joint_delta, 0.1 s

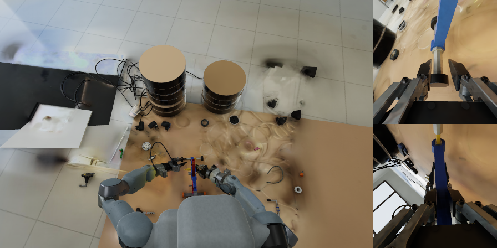R joints -72 63 -2 87 135 -17 15, 364 0 117, 49 72 -50, -72 1 -69, 18. L joints 27 -55 70 -55 1 -33 -11, 422 44 54, 35 -81 -48, -81 0 -59, 29. Camera 66 52 1517, 40 -2 -92, -5 -100 0

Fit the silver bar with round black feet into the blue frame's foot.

R500500500500500500500482 L495549502448507505495501
